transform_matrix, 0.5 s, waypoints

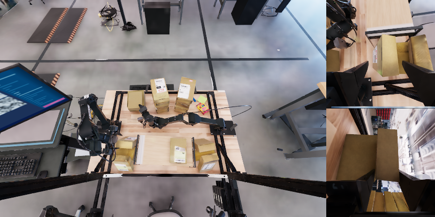R 147 207 134, 81 59 -3, -1 5 100, 48. L -155 313 220, 0 -49 -87, -99 11 -6, 79. Camera -302 8 1051, 43 1 -90, 0 -100 -1
right matrix: -0.592 -0.006 0.806 0.147 0.805 0.051 0.591 0.207 -0.045 0.999 -0.025 0.134; gripper: 0.048
left matrix: -0.121 -0.993 -0.001 -0.155 -0.867 0.106 -0.487 0.313 0.484 -0.058 -0.873 0.220; gripper: 0.079

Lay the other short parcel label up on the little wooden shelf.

right matrix: -0.725 0.420 0.546 0.105 0.542 -0.140 0.828 0.189 0.424 0.897 -0.126 0.227; gripper: 0.026
left matrix: -0.120 -0.993 -0.002 -0.155 -0.867 0.106 -0.487 0.313 0.484 -0.057 -0.873 0.220; gripper: 0.080
